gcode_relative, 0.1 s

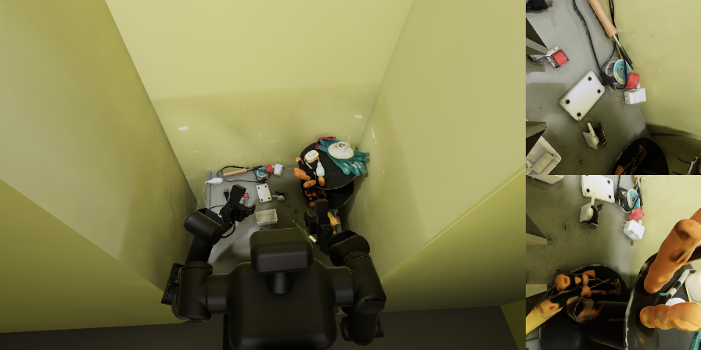R 359 -172 124, 78 8 -62, 9 -100 -1, 38. L 425 104 119, 65 -38 -66, -52 -85 -2, 64. Camera -171 35 1303, 53 -1 -85, -5 -100 -2

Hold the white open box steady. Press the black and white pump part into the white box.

T1 G91 G1 X0.4 Y4.6 Z-0.9 A-0.1 B0.3 C-0.5 S37.6
T2 G91 G1 X6.2 Y-9.5 Z-2.8 A1.0 B1.0 C-1.9 S64.4
